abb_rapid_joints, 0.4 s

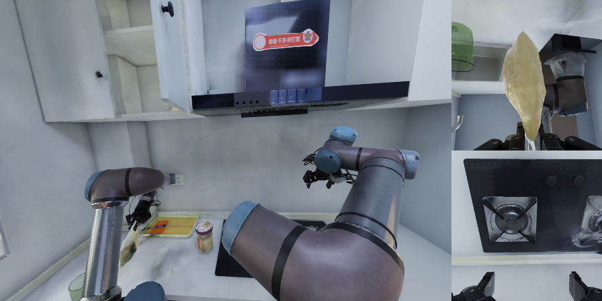R joints 44 -126 111 -95 -70 -40, 377 -371 413, 49 1 -87, 2 100 2, 88. L joints 108 -57 77 -34 -85 -178, 299 566 229, -94 -22 -24, 23 -97 1, 16. Camera -336 6 731, 98 9 -17, 9 -100 -5
T_ROB_R: MoveAbsJ [44.0,-126.1,110.9,-95.1,-69.6,-40.0], vmax, fine, tool0;
T_ROB_R: g_MoveTo 87.6;
T_ROB_L: MoveAbsJ [107.8,-57.3,77.2,-34.3,-85.4,-177.9], vmax, fine, tool0;
T_ROB_L: g_MoveTo 16.3;

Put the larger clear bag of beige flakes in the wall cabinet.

T_ROB_L: MoveAbsJ [107.9,-58.2,76.0,-32.5,-85.5,-177.8], vmax, fine, tool0;
T_ROB_L: g_MoveTo 0.0;
